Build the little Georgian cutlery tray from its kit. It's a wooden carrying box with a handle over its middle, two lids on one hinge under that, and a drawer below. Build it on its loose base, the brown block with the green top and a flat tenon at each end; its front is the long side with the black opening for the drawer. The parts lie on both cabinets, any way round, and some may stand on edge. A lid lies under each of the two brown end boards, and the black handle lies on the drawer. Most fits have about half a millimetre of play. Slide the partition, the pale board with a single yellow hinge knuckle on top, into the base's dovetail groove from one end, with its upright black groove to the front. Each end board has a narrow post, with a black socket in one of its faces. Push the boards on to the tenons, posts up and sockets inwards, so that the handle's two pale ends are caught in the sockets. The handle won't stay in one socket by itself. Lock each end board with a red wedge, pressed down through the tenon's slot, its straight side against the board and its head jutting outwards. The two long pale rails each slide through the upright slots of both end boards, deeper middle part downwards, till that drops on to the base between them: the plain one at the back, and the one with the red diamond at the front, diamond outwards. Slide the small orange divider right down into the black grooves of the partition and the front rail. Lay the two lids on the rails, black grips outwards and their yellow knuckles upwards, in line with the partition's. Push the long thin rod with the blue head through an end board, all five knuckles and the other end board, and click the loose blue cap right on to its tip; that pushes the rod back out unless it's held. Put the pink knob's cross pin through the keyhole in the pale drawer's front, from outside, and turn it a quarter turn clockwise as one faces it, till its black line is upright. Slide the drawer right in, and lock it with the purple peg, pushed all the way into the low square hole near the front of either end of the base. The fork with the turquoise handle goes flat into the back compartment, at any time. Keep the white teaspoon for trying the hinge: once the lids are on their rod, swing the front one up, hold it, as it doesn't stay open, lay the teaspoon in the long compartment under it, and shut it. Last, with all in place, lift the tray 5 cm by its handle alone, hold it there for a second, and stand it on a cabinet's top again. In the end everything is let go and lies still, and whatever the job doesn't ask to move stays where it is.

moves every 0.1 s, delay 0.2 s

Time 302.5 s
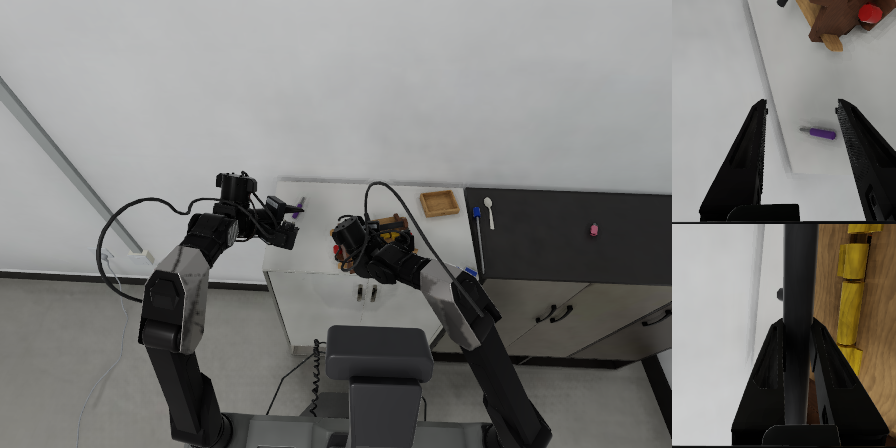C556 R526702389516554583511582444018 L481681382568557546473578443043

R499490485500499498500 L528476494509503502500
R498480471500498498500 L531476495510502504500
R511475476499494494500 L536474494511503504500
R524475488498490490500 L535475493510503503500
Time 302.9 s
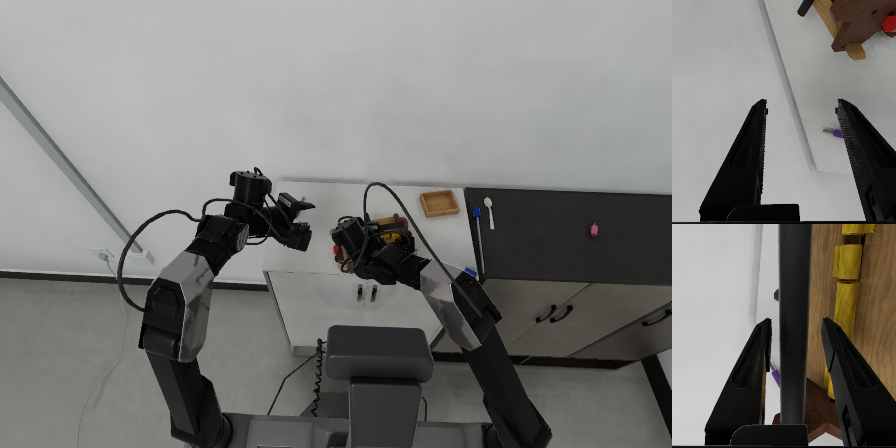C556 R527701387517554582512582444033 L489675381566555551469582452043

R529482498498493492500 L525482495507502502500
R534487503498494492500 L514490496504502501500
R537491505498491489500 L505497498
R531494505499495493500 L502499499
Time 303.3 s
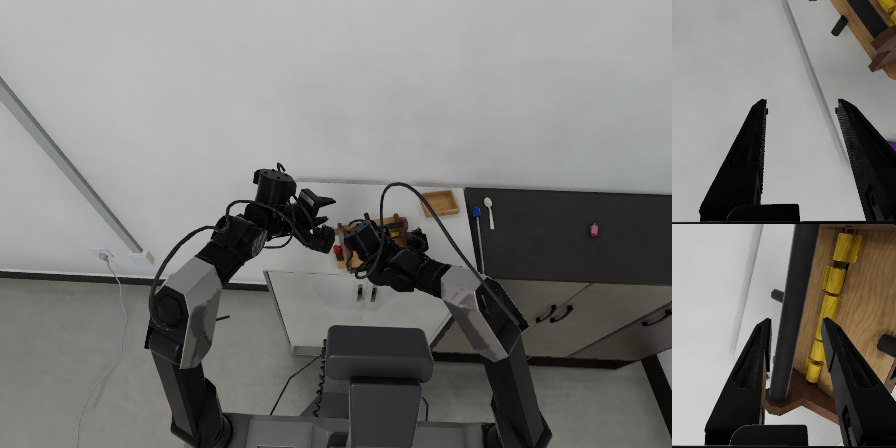C556 R532695381513555582529577443033 L500667379565552556464586462043

R532495506499495493500 L502499499
R534500508497491489500 L502499499
R532501508498495492500 L502499498
R533501509498496492500 L502499499
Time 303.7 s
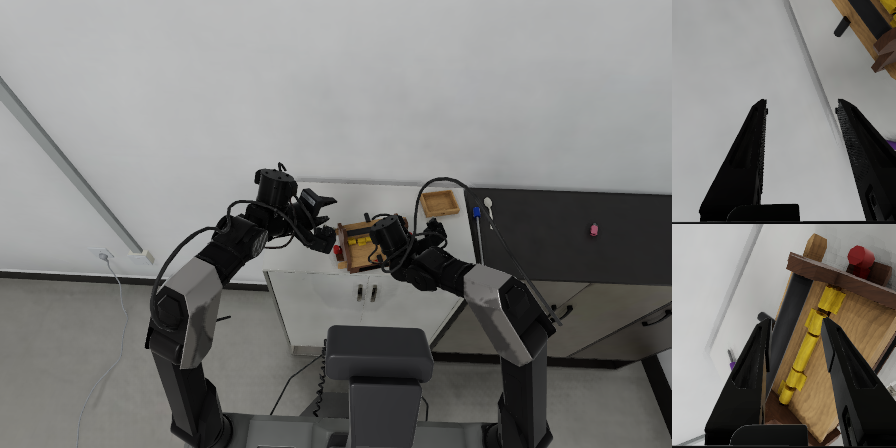C556 R543694383510557582547570446033 L500667379565551556464586463043

R534504510497492489500
R531504509498494492500
R534505510498495492486
R535506511497492489486
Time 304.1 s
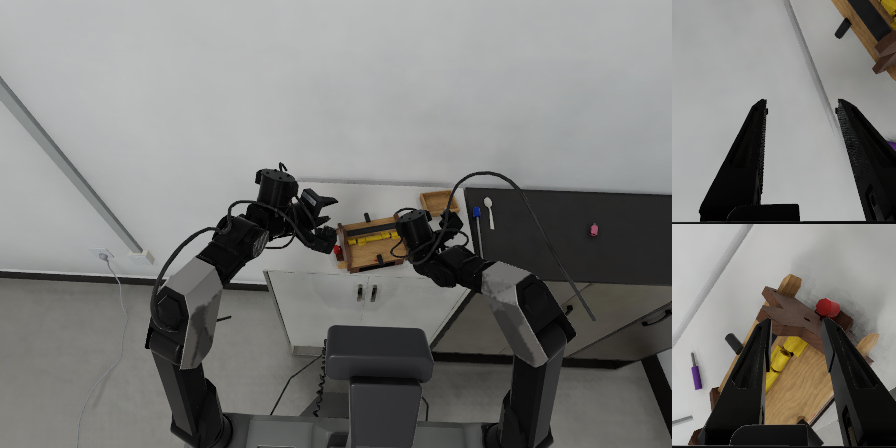C556 R554696386509559580562560449033 L501667379565551556464586464043

R532506510498495491492
R533507511498495491500
R534509512497492489500
R532508510497495491500
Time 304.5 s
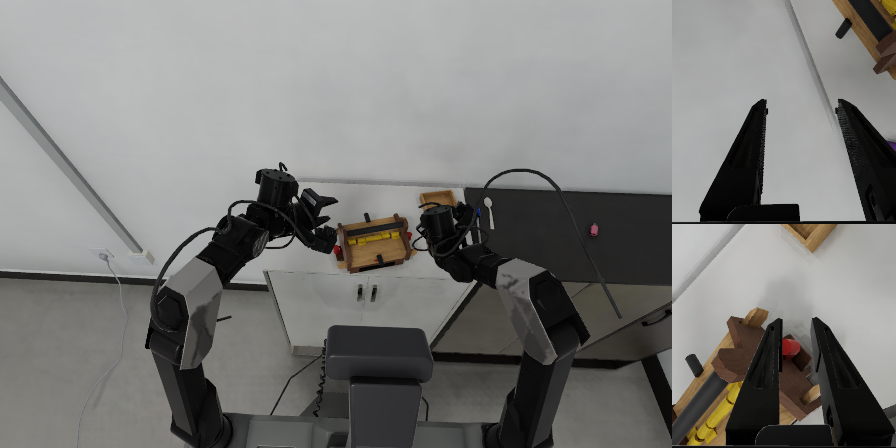C556 R565699390507561579575549455020 L501667379565551556464586464043

R533509510497495491500
R534511511497492489500
R532510510497495491500
R533513511497495492500
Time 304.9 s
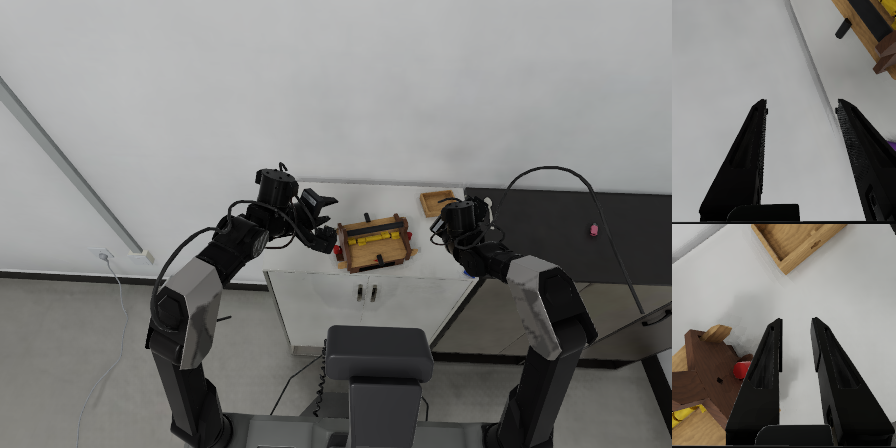C556 R575701393506562578586536464020 L501667379565551556464586464043

R533514513497492490500
R532512512497495491500
R531516511497495491500
R530519512497493490500
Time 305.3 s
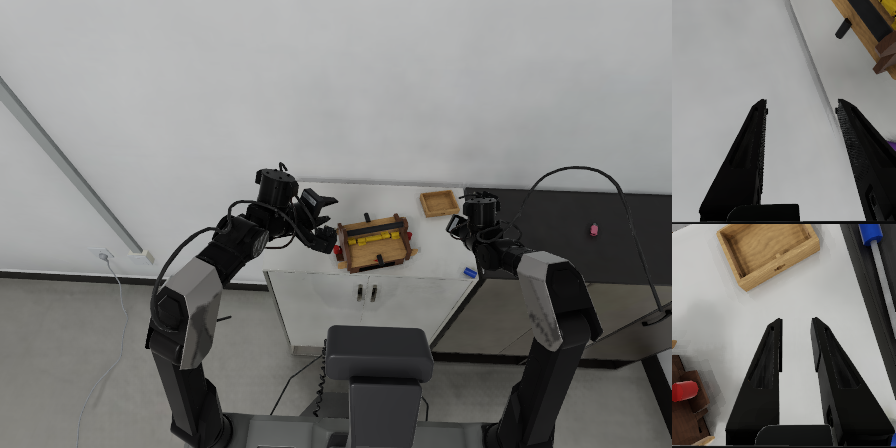C556 R586705397506564576594523473020 L501667379565551556464586464043

R532521513497495491500
R522515508497498495500
R517512507498498496500
R514512506499497495500
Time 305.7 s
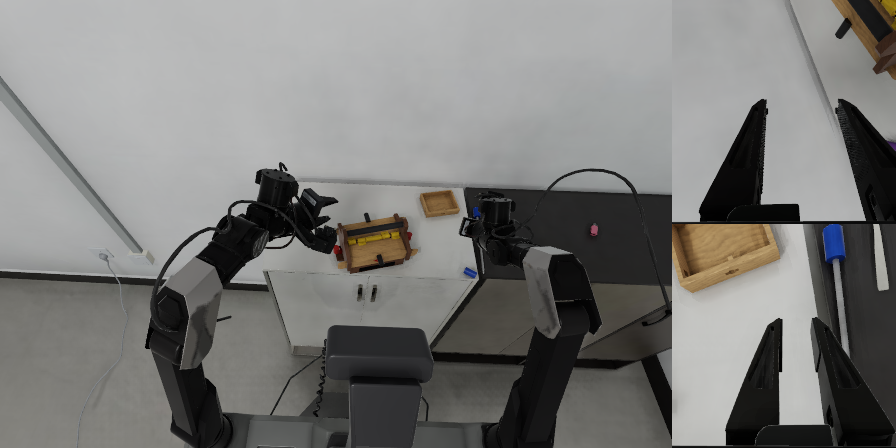C556 R596712401507567574598510482020 L501667379565551556464586464043

R516512507499498496500
R513512505498498497500
R512510504498498497500
R510507504499499497500
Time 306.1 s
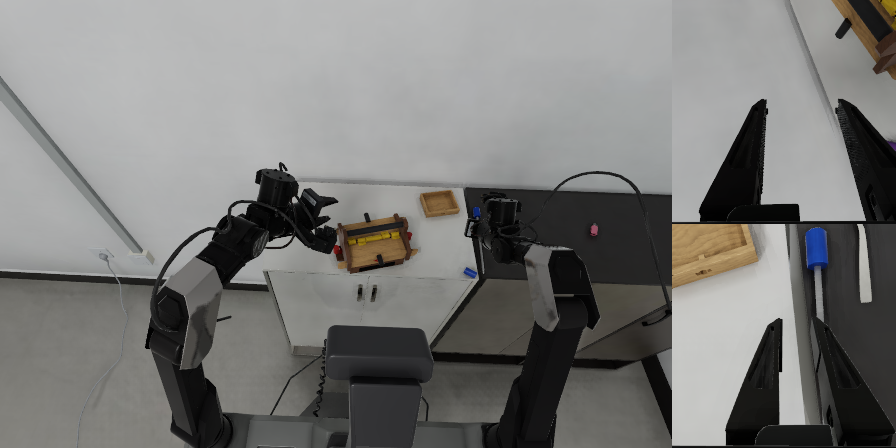C556 R601715403507567573599505486020 L501667379565551556464586464043

R509506504499499498500
R508506504499499498500
R509506503500499498500
R508506503500499498500
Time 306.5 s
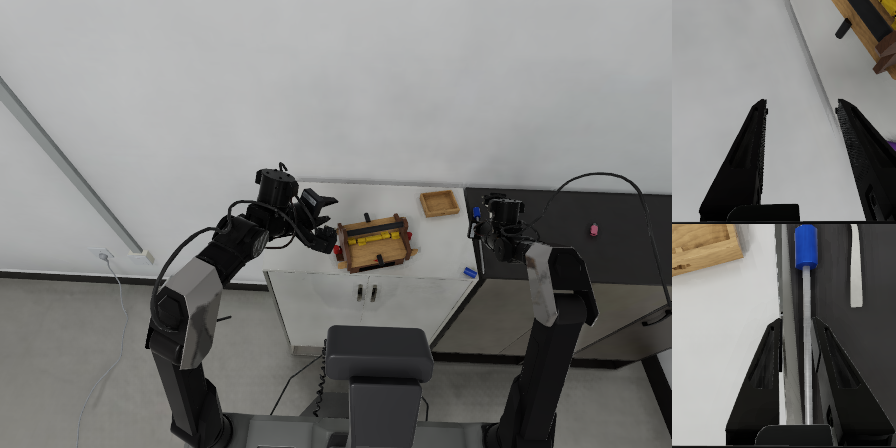C556 R604718404507568573599501489020 L501667379565551556464586464043

R506504502
R504503501
R503501500
R502501500
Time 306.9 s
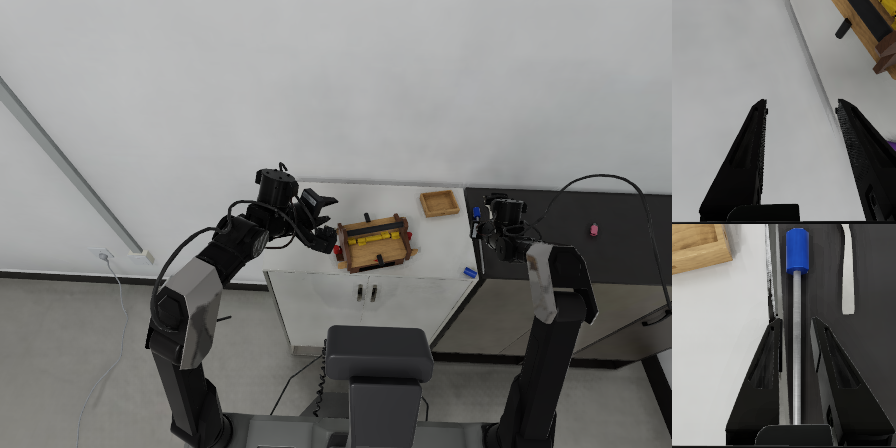C556 R606719405508568573600499490020 L501667379565551556464586464043

hold
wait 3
R501507504
R501513507
R502516508
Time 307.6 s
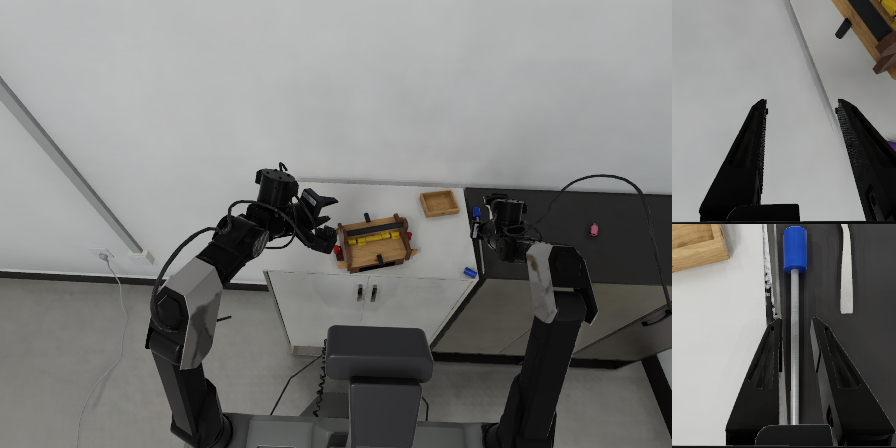C556 R606720405508568573600499490020 L501667379565551556464586464043

R501514507
R501509506
R500506505
R500506505
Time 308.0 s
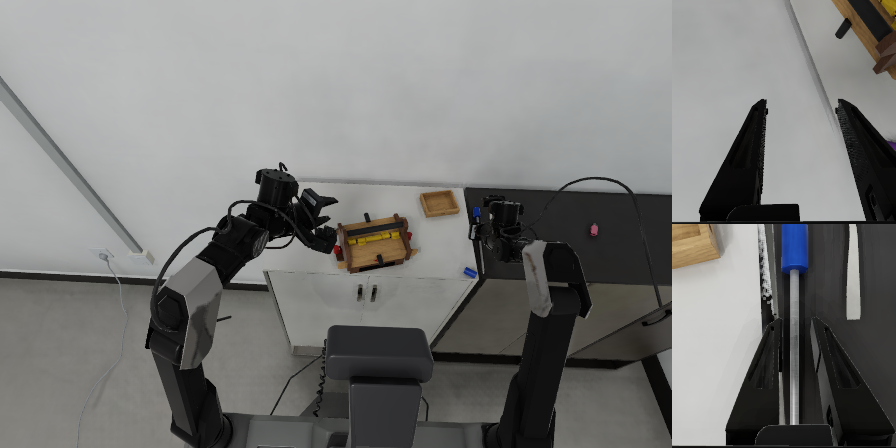C556 R607725407508569572600499490020 L501667379565551556464586464043

R500506505
R500507505
R500507505
R500505504
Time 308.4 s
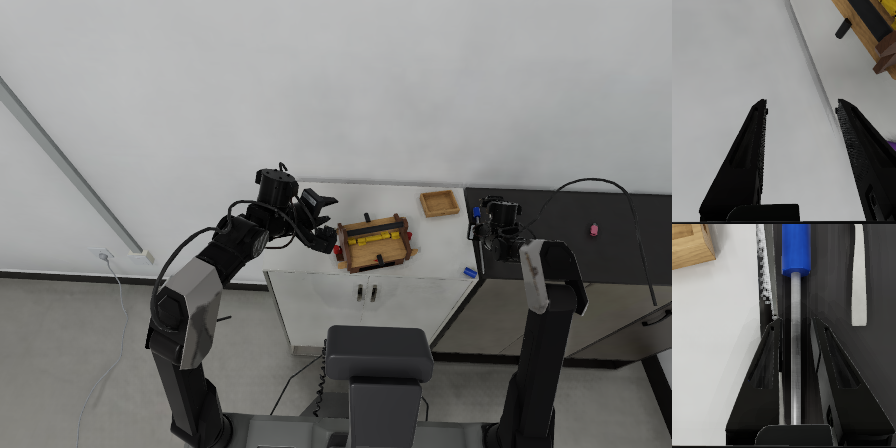C556 R607727409508569572600499490020 L501667379565551556464586464043

R500502502500500500479
R500499501500500500479
R500498501500500500492
R500498502501500500495
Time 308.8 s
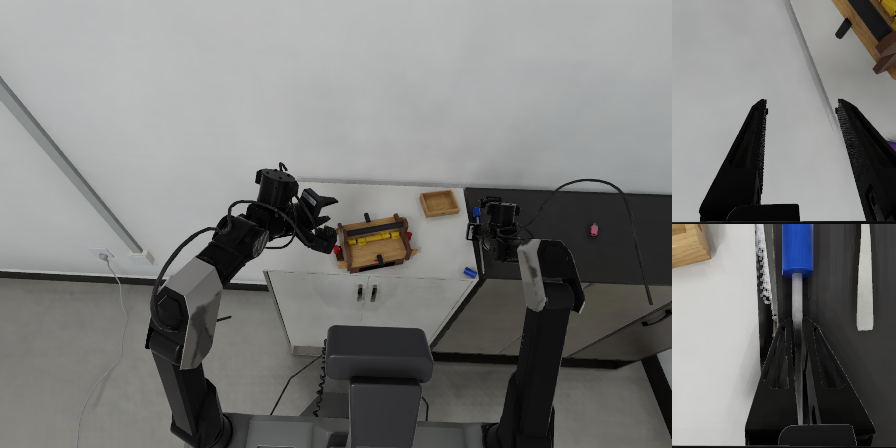C556 R607729409508569572600499490007 L501667379565551556464586464043

R500498501501500500495
R500499500500500500495
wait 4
R498488500 L509508508
R495476499500498500495 L519515517
R494469499 L523520520
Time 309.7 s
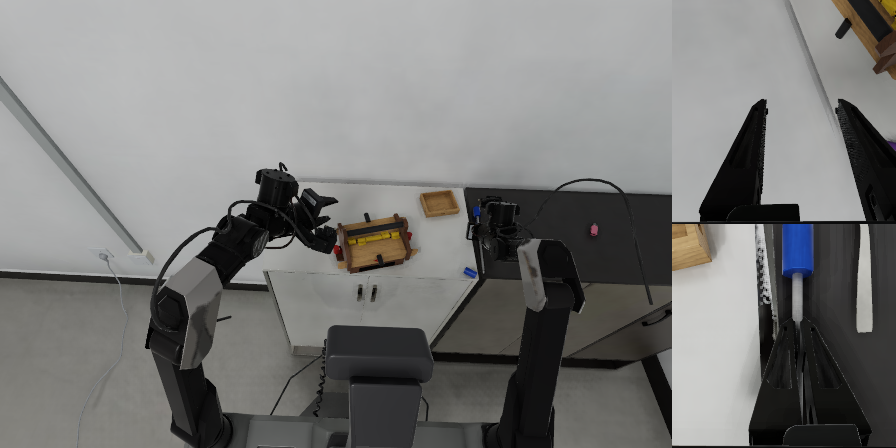C556 R607729410508569572600499490006 L501667379565551556464586464043

R483467497504493500495 L514514512
R473470494505488499495 L505504504
R468475491505487499495 L500496501
R466477490505487500495 L500496501
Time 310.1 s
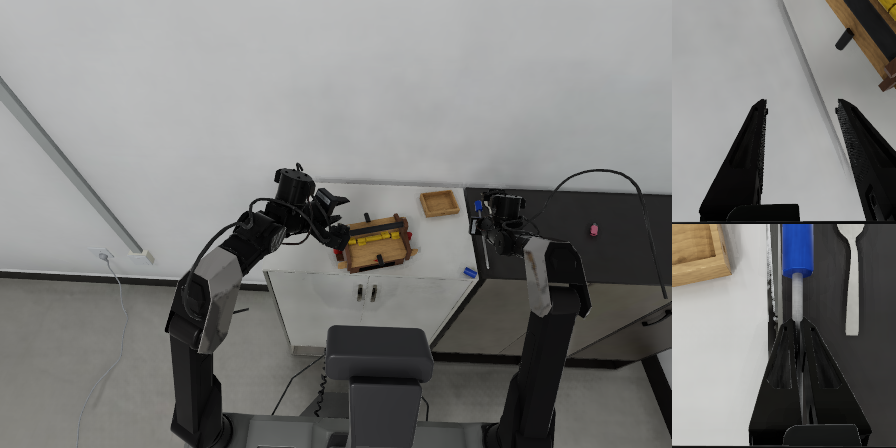C556 R604720409504568573600498496006 L507673384565553555463585463043

R465477490505486500495 L500497501
R468478490505486499495
R467478490505486499495
R466478489504486499495
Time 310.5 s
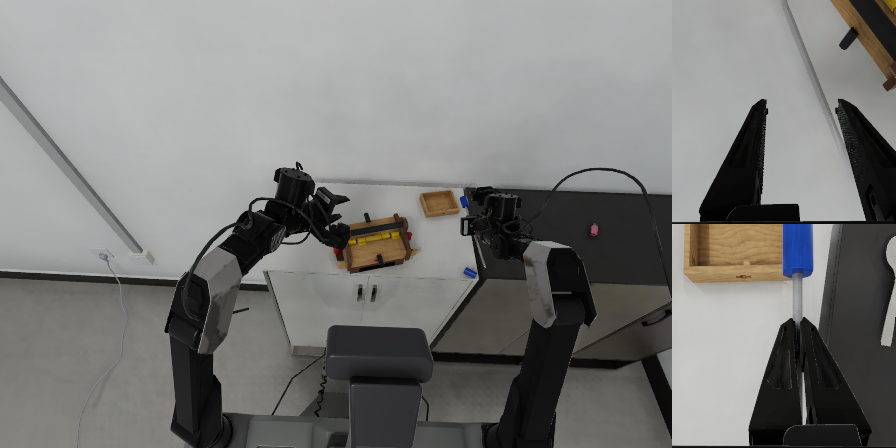C556 R593712406492564577599497513006 L507672384565552556463586463043

R467480489504487500495
R467479489504487500495
R466479489504486499495
R467479491505486499495
